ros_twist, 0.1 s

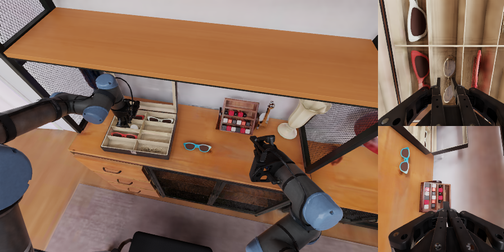R 574 -246 265, 81 39 -44, 47 3 88, 0. L 672 345 39, 0 0 -100, -100 -5 0, 25. Camera 217 -73 855, 52 10 -85, 19 -98 0

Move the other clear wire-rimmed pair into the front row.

right_twist: {linear: {x: 0.000, y: 0.000, z: 0.000}, angular: {x: 0.00, y: 0.00, z: 0.00}}
right_gripper: {position: 0.000}
left_twist: {linear: {x: -0.006, y: 0.000, z: -0.009}, angular: {x: 0.00, y: 0.00, z: 0.00}}
left_gripper: {position: 0.025}
